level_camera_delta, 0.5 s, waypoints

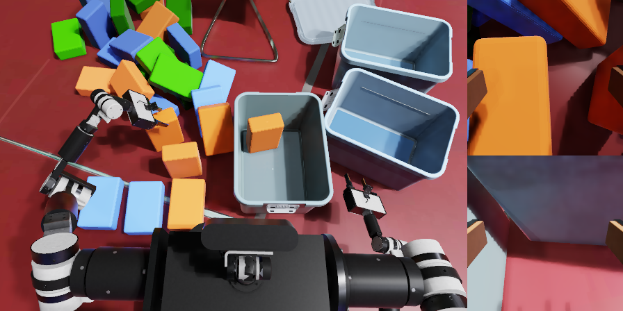R 498 1210 436, -1 36 93, 93 35 -13, 74. L -291 1130 678, 53 82 23, 40 -1 -92, 74. Camera 1406, 0 91 41, 100 0 0

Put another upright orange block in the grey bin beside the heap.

L422519501500499500501
